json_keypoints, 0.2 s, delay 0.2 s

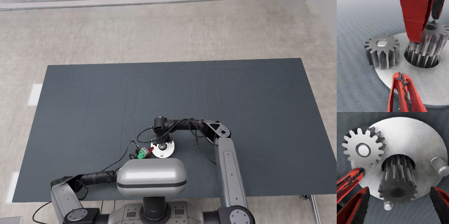R 373 -9 64, -10 0 -100, 17 -99 -1, 61. L 359 52 15, 66 -68 -31, -72 -69 -2, 0. Camera 74 -44 1205, 40 0 -92, -3 -100 -1
{"right": {"points": [385.0, -8.3, 183.0, 366.7, 31.1, 64.0, 380.2, -48.6, 63.0]}, "left": {"points": [279.8, 134.4, 52.2, 352.2, 45.5, 15.2, 366.6, 59.4, 15.6]}}

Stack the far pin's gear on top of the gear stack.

{"right": {"points": [391.4, 12.1, 215.9, 380.2, 52.5, 96.2, 402.4, -26.7, 95.6]}, "left": {"points": [276.3, 137.2, 44.9, 348.1, 49.2, 4.7, 362.4, 63.2, 4.7]}}
